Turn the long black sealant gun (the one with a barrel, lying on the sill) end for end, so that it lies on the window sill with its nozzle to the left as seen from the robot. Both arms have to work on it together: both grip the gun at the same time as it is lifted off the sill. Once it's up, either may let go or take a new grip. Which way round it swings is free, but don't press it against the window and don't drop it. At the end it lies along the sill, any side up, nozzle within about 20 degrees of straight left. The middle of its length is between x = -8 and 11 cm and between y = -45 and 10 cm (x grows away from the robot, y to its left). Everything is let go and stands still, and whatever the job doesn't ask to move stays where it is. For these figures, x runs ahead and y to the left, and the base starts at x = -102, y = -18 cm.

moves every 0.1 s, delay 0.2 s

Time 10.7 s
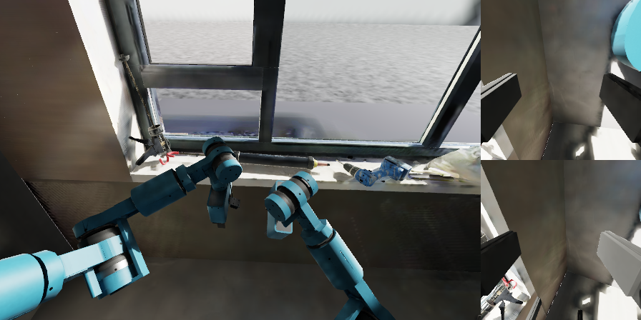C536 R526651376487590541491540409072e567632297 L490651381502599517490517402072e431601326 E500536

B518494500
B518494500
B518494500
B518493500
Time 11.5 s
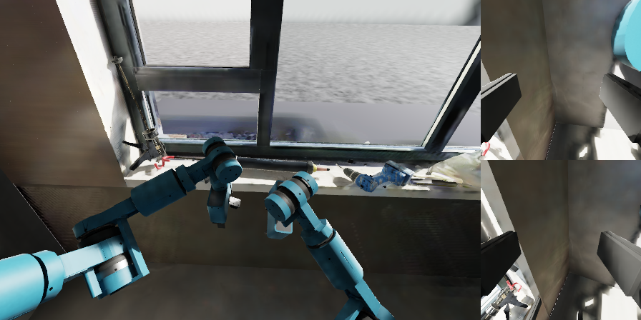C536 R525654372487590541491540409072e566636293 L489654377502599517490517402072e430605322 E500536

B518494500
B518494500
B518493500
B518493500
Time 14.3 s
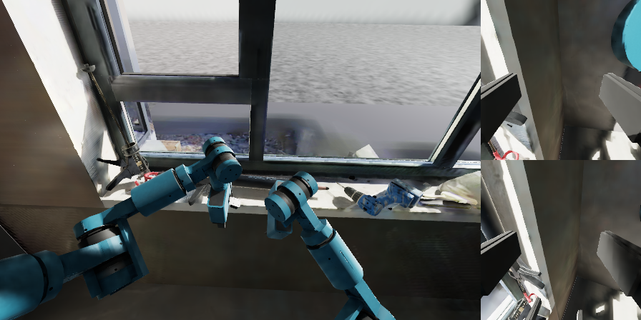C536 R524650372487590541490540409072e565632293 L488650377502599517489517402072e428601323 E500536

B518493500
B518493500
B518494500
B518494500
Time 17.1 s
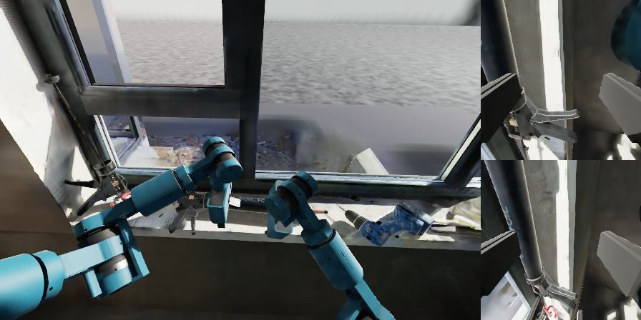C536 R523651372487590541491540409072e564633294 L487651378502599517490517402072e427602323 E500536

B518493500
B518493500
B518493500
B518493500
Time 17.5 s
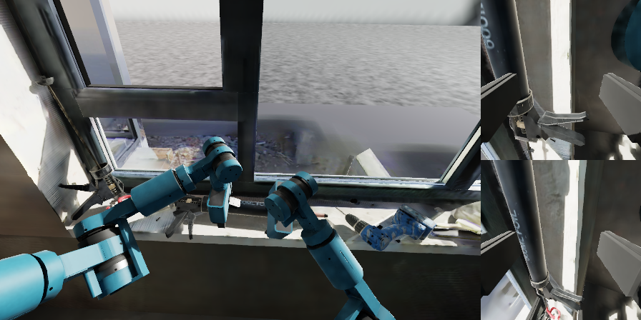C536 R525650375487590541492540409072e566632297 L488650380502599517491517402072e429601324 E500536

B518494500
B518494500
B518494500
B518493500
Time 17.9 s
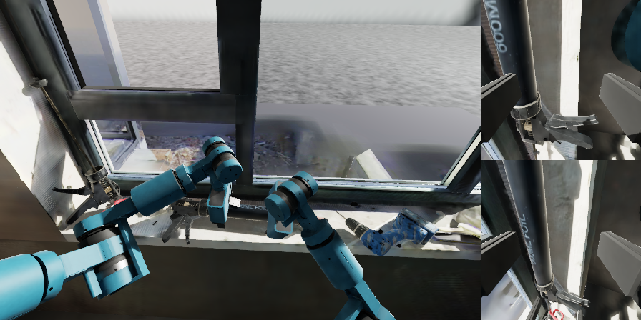C536 R527647373487590541491540409072e568629295 L491647378502599517490517402072e432598323 E500536

B518493500
B518493500
B518493500
B518493500
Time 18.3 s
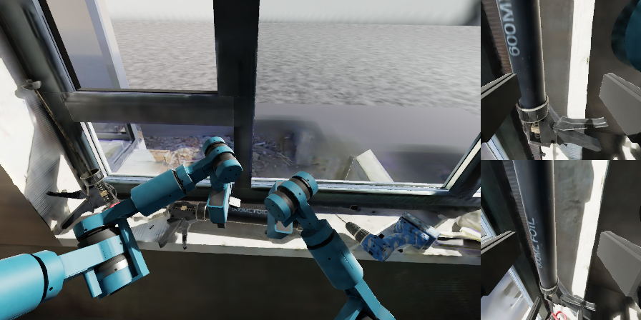C535 R525648372487590541491540409072e567630293 L489648377502599517490517402072e430599322 E500536

B518494500
B518494500
B518494500
B518493500
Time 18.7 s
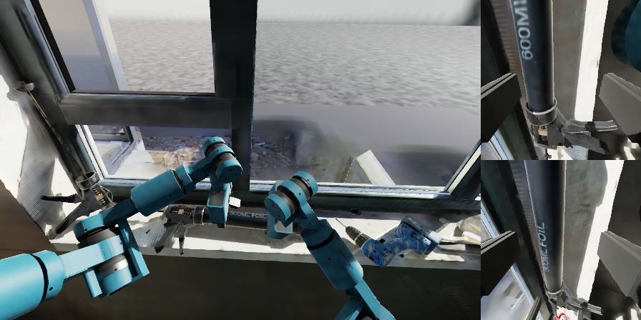C536 R523646372488590541489540409072e563628293 L486646378502599517489517402072e426597324 E500536

B518493500
B513495500
B509497500
hold
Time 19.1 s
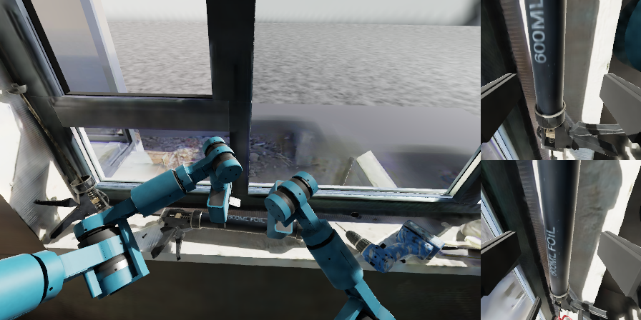C536 R527652376487590541491540409072e568633297 L491652381502599517490517402072e432603326 E500536

hold
hold
hold
hold
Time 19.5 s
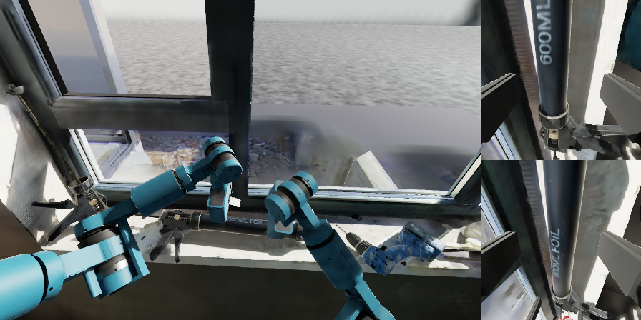C536 R524650372487590541490540409072e565632293 L488650377502599517490517402072e428601323 E500536

R505503499499501500500 L504503504
R511506499 L508506507
R509505499e521503506 L507504505500501501500
R508507500e525503508 L505506504
R511509502 L505510505
R508508501 L504509504
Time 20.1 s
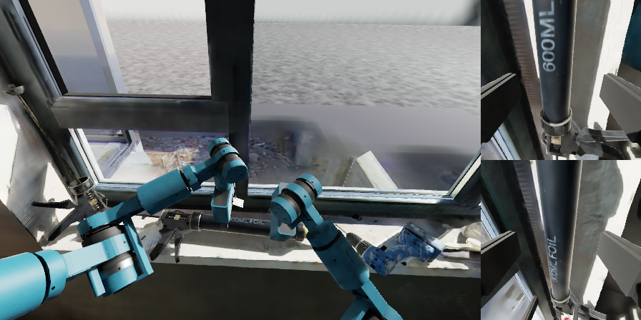C536 R528653371488591540489539409072e570634294 L491653379501599516489516402072e431600323 E500536

R504509502e519501506 L502509503
R504511503e524500508 L502512503
R507509504500501499500 L501510502
R502510504 L501510502500501500500
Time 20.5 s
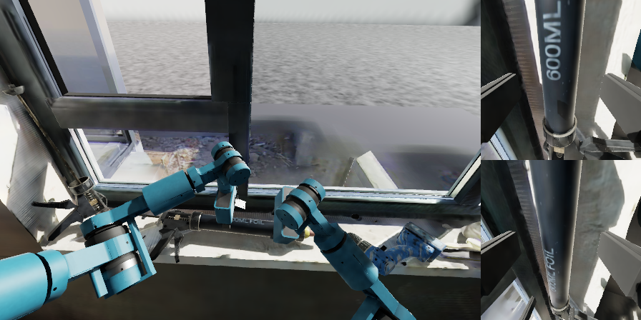C536 R530657372488591540489539408072e576635295 L492657381501599517489517402072e433599322 E500536

R500511504e513498505 L501512502
R500509503e517497507 L500510501
R502508504 L500509501
R501509504 L500509502
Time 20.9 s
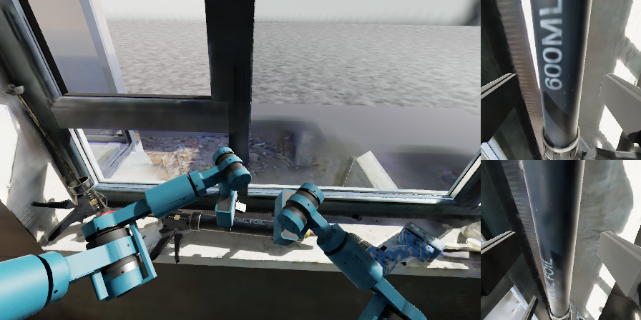C536 R530661373488591540488539409072e581635297 L492661382502599517488517402072e433600322 E500536

R500508503 L500509502
R499507503e510496506 L500508501
R499506503e513495507 L500507500
R502505504 L500506501
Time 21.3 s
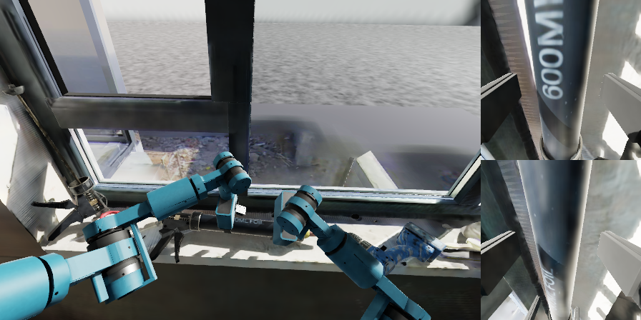C536 R530664375488591540488539409072e584634298 L492665383502599517488517402072e434601321 E500536

R501505502 L500506501
R500505502 L500505501
R499504502e507496505 L500505501
R500504501e509496506 L500505501
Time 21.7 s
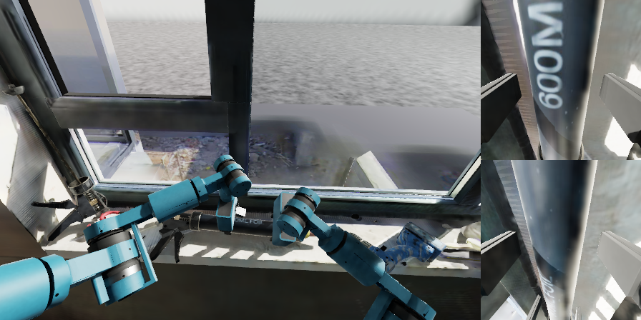C536 R530666376488591540488539409072e587633299 L492668383502599517488517402072e434602321 E500536

R502502502 L500503500
R500502502 L500503500
R499503501 L500503500
R500503501 L500503500
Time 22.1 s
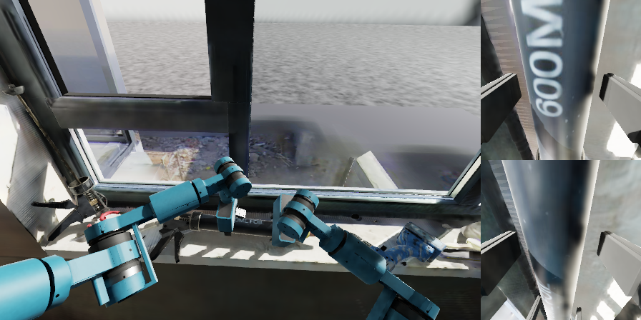C536 R530668377488591540489539409072e589632300 L492669383502599517488517402072e434602320 E500536

R500502501e507496505 L500503501
R499502501e508495506 L500503501
R501502502 L500502500
R500502501 L500502500
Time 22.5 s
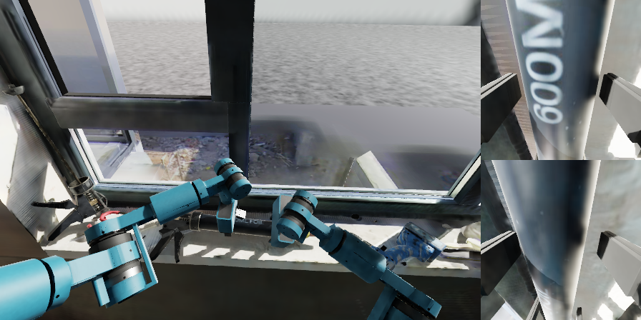C536 R529669377488591540488539408072e590632301 L492670384502599517488517402072e434602320 E500536

R500502501 L500502501
R500502501 L500503500
R500502501 L500502500
R500502501e505496504 L500502501
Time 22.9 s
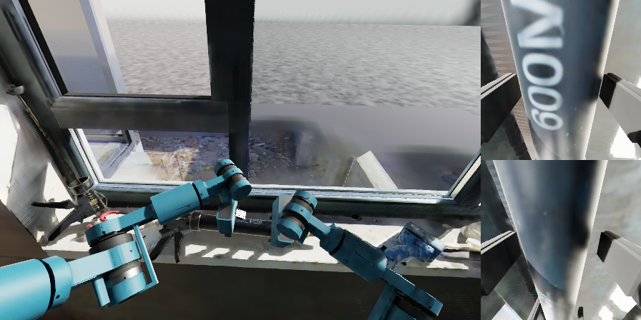C536 R529670378488591540489539409072e591631302 L492671384502599517488517402072e435602320 E500536

R500502501e506496505 L500503501
R501502501 L500503500
R500502501
R500501500500500500460 L500501500500500500460
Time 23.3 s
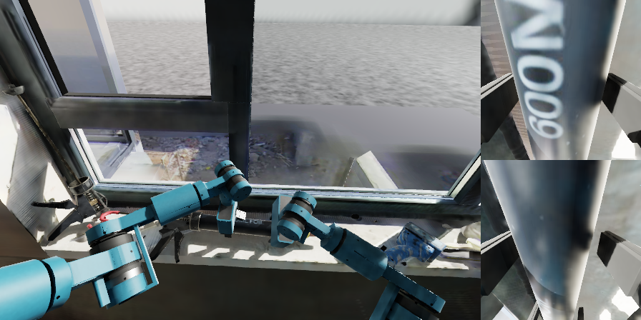C536 R529671378488591540489539409072e592630303 L492672384502599517488517402072e435602320 E500536

R500500500500500500460 L500500500500500500460
R500500500500500500460 L500500500500500500460
R500500500500500500460 L500500501500500500460
R500500500500500500460 L500500500500500500460
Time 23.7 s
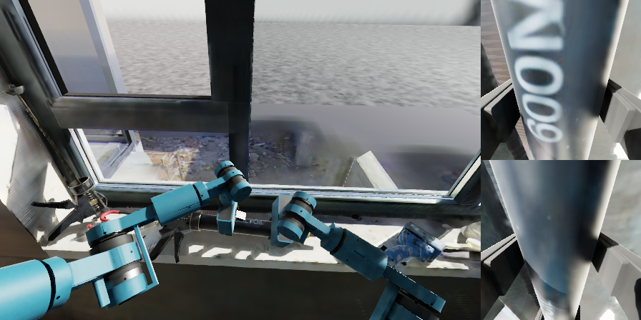C536 R529671379488591541489539409055e592630303 L492673384502599516488517402054e435603320 E500536

R500500500500500500460 L500500500500500500460
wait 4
R501496499 L501497499
R502493497 L502493498
R503490496 L503490497
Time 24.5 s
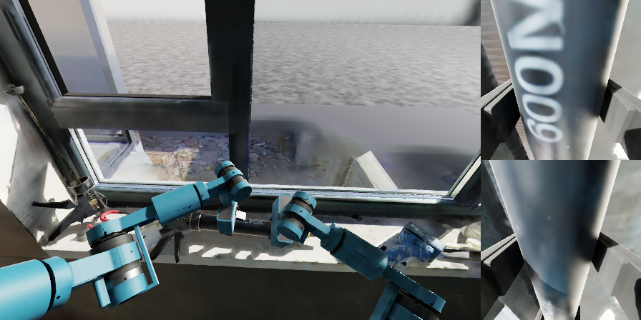C536 R529671378488591540488539409055e593630303 L492673384502599516487516402054e435602320 E500536

R503488496 L503487496
R502490498 L503490497
R503490497 L503491497
R504488496 L504488496
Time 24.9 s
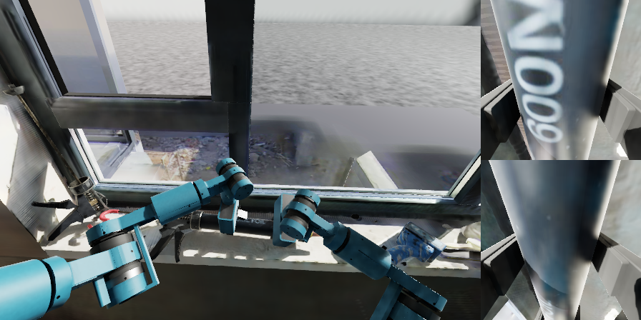C536 R531667376489591540488539409055e594630303 L494669382502599516487516402054e435602320 E500536

R503491497e506495505 L504490497
R503491497e507495505 L503491496
R505489496 L504489495
R504491496 L504490497
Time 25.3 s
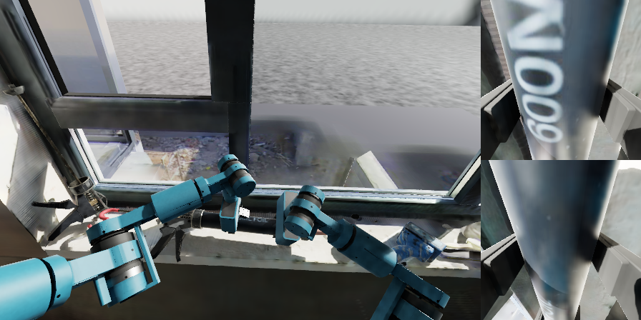C536 R532663375489591540489539408055e595629304 L495665380502599516487516402054e436601320 E500536

R503491496 L504490497
R504489495 L505489495
R504491496 L504491496
R502496499 L502495499
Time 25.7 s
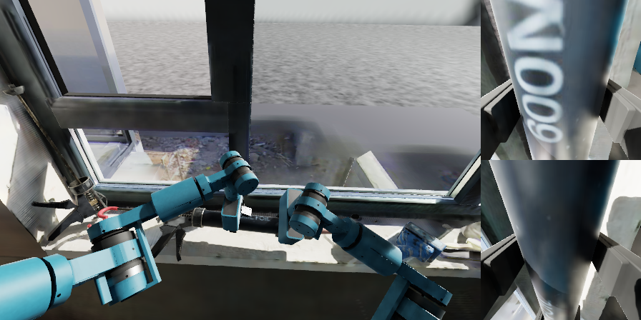C536 R534658372489591540489539409055e596628305 L497660378502599516487516402054e436600320 E500536

hold
hold
hold
R500500500500500500517
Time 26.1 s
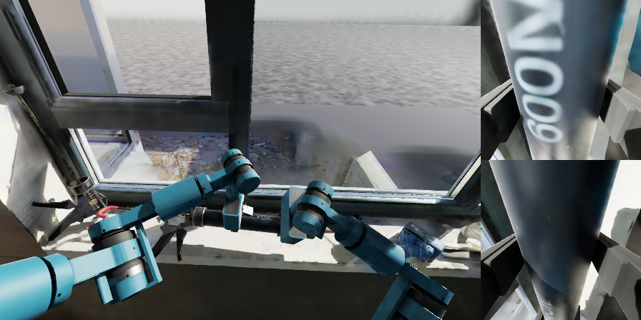C536 R535657372489591540488539409055e597628306 L498659377502599516487516402054e437600320 E500536

R500500500500500500517
R500500500500500500514
hold
hold
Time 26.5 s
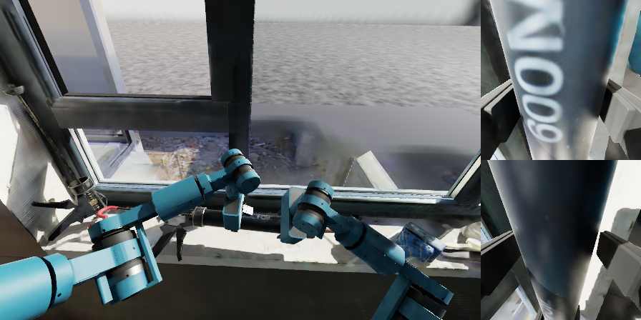C536 R535657372489591540489539409071e597628306 L498659377501599516488516402054e437600320 E500536

hold
R502496496 L500501495
R504493491 L500501489500498500490
R504492490 L500502488501497500490
R503495494 L500501493
R503496494 L498501492501497500490
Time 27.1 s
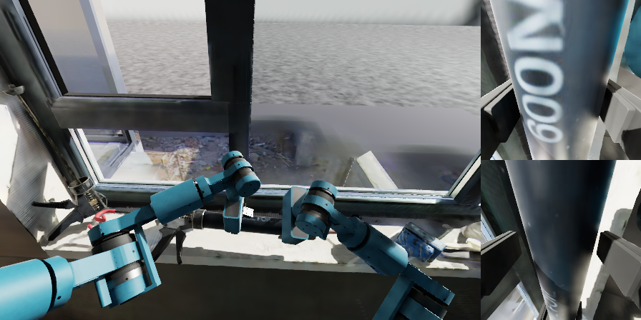C536 R535655370488591540489539409071e597628305 L498659375501599517490517402054e436602320 E500536

R505494491 L496501489502495500490
R505492490 L496502488504495499490
R505492491 L496502488505494499490
R502495494 L497503492502496500490
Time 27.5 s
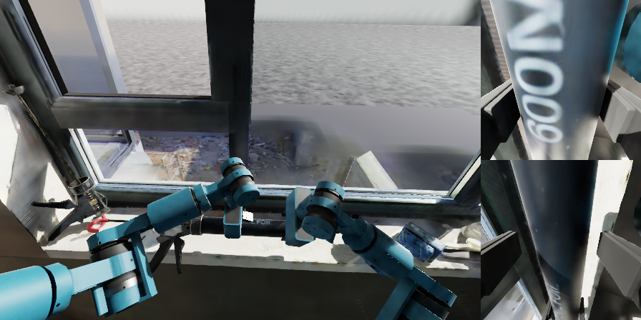C536 R537652366488591540489539409071e598628305 L497659371500598520495520402054e435607318 E500536

R503495494 L497502493503494499490
R505494491 L495501491507490498490
R503496494 L497502493504494499490
R503495494 L496502493504494499490e502517487
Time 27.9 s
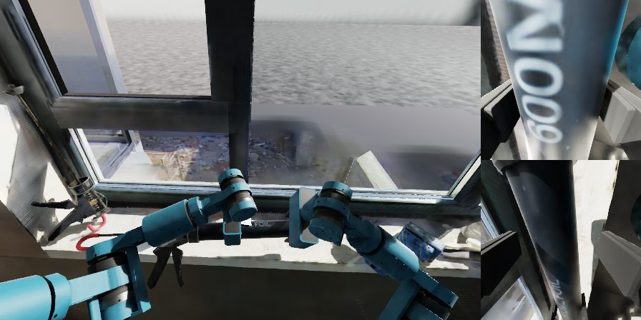C536 R539649363488591540489539409071e599628305 L495659367499596527506527404054e433613315 E500536

R505493491 L494501491508489498490e502525481
R503496495 L498503491505493498490
R503496495 L497502492506493498490
R505494491 L494500491510488496490
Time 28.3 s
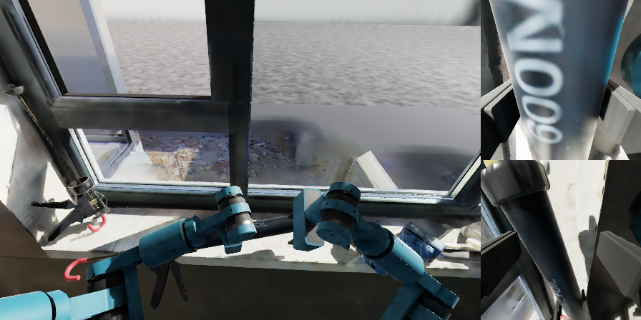C536 R540647360488591540489539409071e599629304 L493660364497594535519535408054e432621309 E500536

R506493491 L494502488511487495490
R507493492 L494502488511488495490e503528471
R507494493 L495502488512489495490e508533461
R507495493 L496502486512489494490
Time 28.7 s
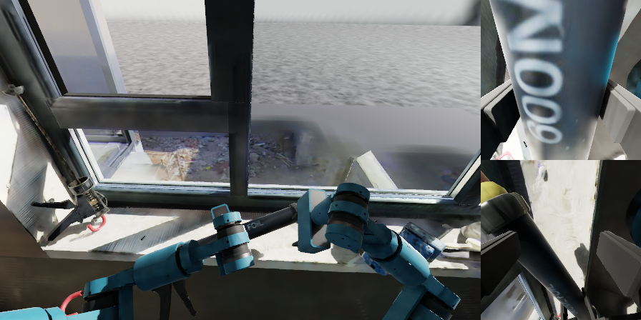C536 R543644356488591540489539409071e600629304 L490659361495587549536547420054e431630302 E500536

R507495493e497504496 L495502486512490493490
R507495494e496505496 L496502487512490493490
R506496495 L496502486511490493490
R507496496 L496502487511490492490
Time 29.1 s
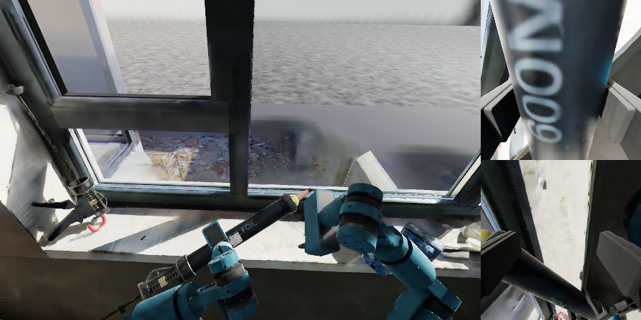C536 R546642353488591540489539409071e600630303 L487659356493576564553558438054e434643284 E500536

R508496496 L496502489510490490490
R508497496 L495501490509490490490
R507497497 L494501492508489490490
R507497498e496503497 L495501493507489489490
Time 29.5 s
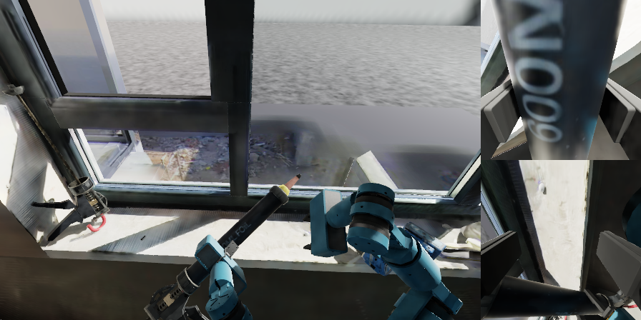C536 R549640351488591540488539409071e601630303 L485659351491565575570558458054e436651265 E500536

R507497499e495504497 L495500494507490488490e502506473
R506498498 L495500494506490487490e503504473
R507497499 L495501495504489486490
R507497499 L495500496503489486490
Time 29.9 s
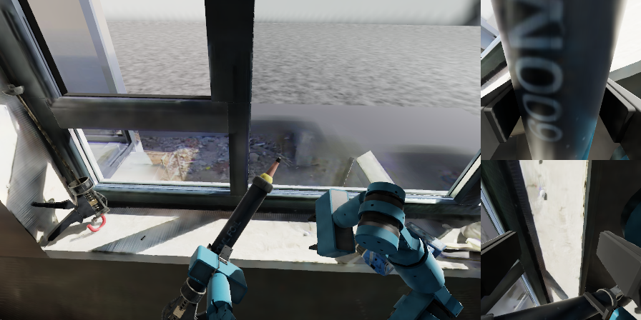C536 R552639350488591540489539409071e601631302 L483658349489557581585548478054e437653254 E500536

R507498499 L495500497502489486490
R507498499 L495500497501490486490
R508497499e496503498 L495500497500490486490
R508497499e495503497 L495500498500489485490
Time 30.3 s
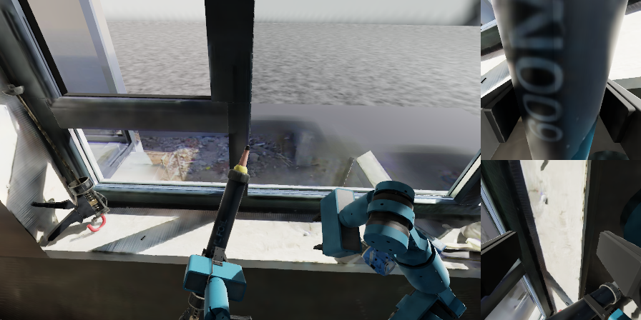C536 R555638350488591540488539409071e602631302 L480658347487557581597526497054e438654247 E500536

R506498498 L496500499499489485490
R507497498 L496500500497490486490
R507497499 L496499501497490487490
R507498499 L496499502497489487490
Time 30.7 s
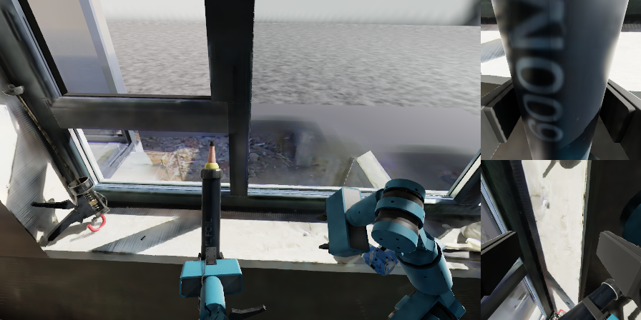C536 R558636349488591540489539409071e602632301 L478659346487561578599506512054e439653247 E500536

R507498498 L496499503495489487490
R507497499 L496499503494490487490
R507497499 L496498505494490488490
R507498499 L496499505493489488490
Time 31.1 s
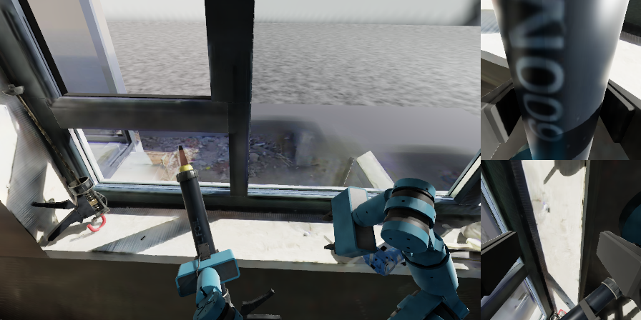C536 R561635349488591540488539409071e603632301 L476659347487569571595487530054e439652256 E500536

R507498499 L496498507493489489490
R507497499 L496499507492489490490
R507497499 L496499509490489491490
R507497499 L496499509490488491490
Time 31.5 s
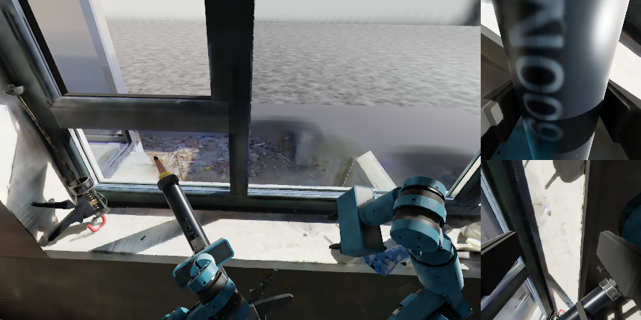C536 R564634348488591540488539409071e605632302 L474659348489579560584475548054e439648268 E500536

R507497499e499501500 L496497511490489492490
R507498499 L496499510488489493490e493481538
R506498499 L495498512488489494490
R507498499 L495498513488489495490
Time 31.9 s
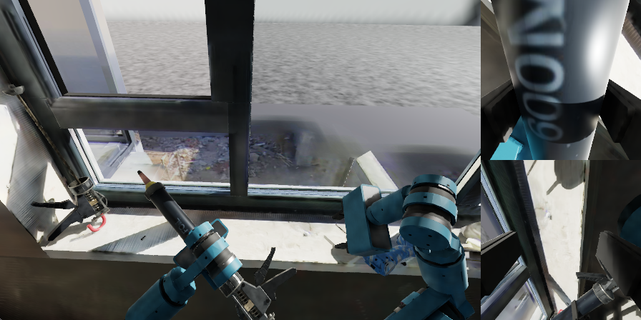C536 R568633348488591540489539409071e606631302 L472660352491589544570475567054e438642283 E500536

R507497499 L496500512488488495490e494478531
R507497499 L496500513488488496490
R506498499 L495502512488488497490
R506498499 L496503511488487496490
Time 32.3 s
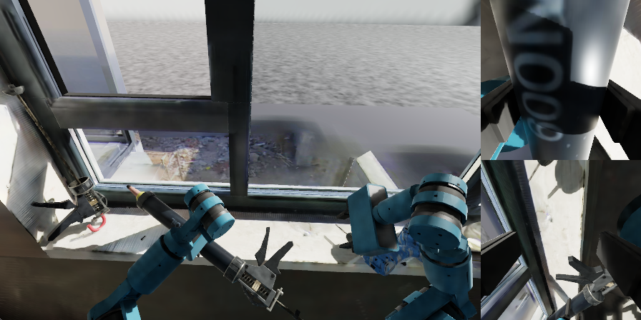C536 R570632347488591540488539409071e607631302 L471660356492597524555484582054e436633296 E500536

R506498499 L496503511489486497490e493477524
R506498499 L497503511489486498490e494476523
R505498499e510496502 L495504511489487498490
R505498499e511496502 L496503509489486498490
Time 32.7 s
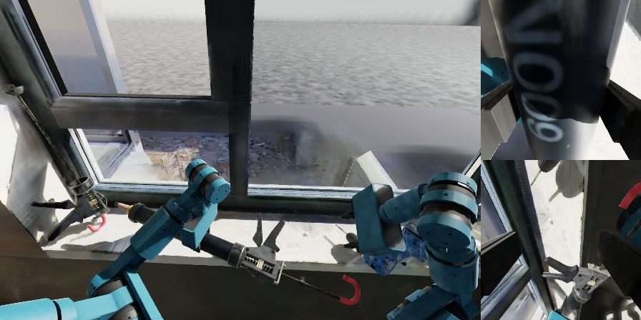C536 R573631347488591540488539409071e609631302 L469663361494600501533501594054e435622307 E500536

R504499500 L498502505494492500490
R502500500 L498502504494492500490e490484515
R502499499 L498504504490487500490e488475520
L496504505495492501490
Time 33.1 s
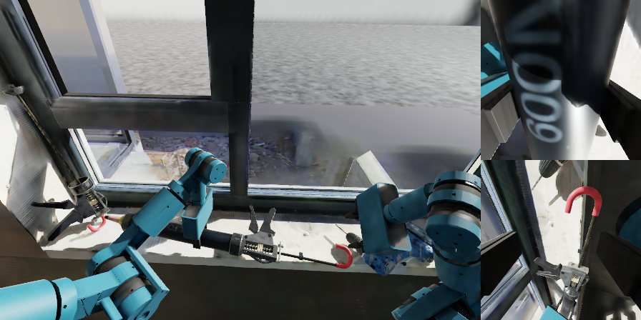C536 R575630346489591540489539409071e611630303 L468664363497599489519511598054e435615312 E500536

L499505502
Re508497501 L500507500
Re509497501 L500507500e486498506
L499506500e483497508
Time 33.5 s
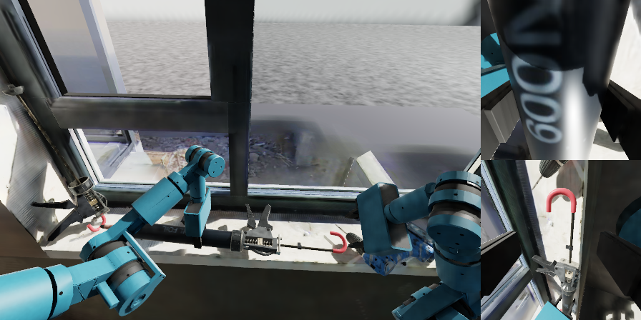C536 R575630346488591540489539409071e611630303 L467666364498598483510517598054e432610317 E500536

L496505501
L499504500
L500504499
L500504499e488497506
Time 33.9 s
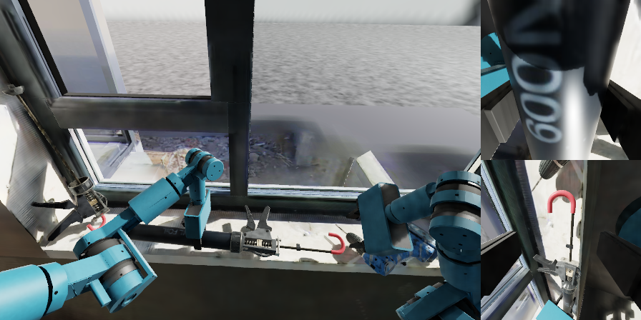C536 R576630346489591540488539409071e613629303 L467669365498599483510517598054e428609319 E500536

L500504500e486495508
Re507497501 L497503502
Re507497501 L499503500
L500503499
